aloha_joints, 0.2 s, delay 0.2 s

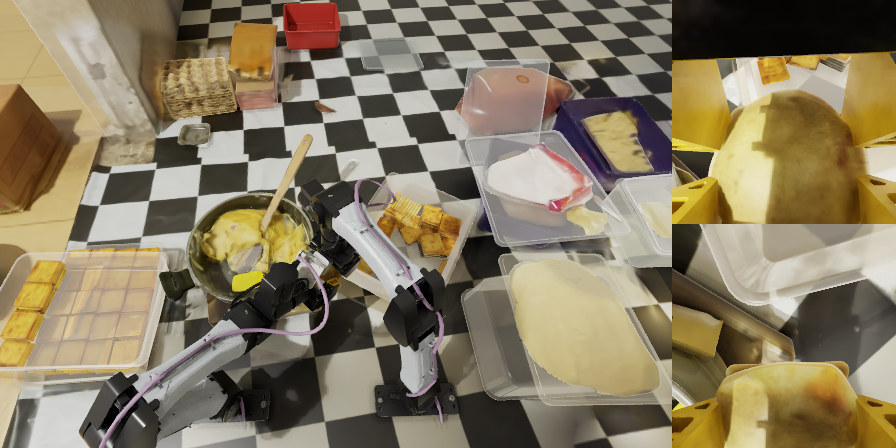R joints 34 110 112 -93 0 79, 287 -35 199, -2 -1 -100, -71 -70 2, 59. L joints -41 62 35 2 4 2, 264 -12 189, 64 -64 -43, -70 -71 0, 59. Camera -108 -17 967, 55 -3 -83, -3 -100 1
[-0.715, 1.088, 0.605, 0.038, 0.062, 0.029, 0.63, 0.593, 1.913, 1.955, -1.631, -0.003, 1.382, 0.63]

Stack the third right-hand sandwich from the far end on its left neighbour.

[-0.715, 1.084, 0.606, 0.032, 0.070, 0.033, 0.60, 0.592, 1.883, 1.918, -1.591, -0.008, 1.381, 0.78]
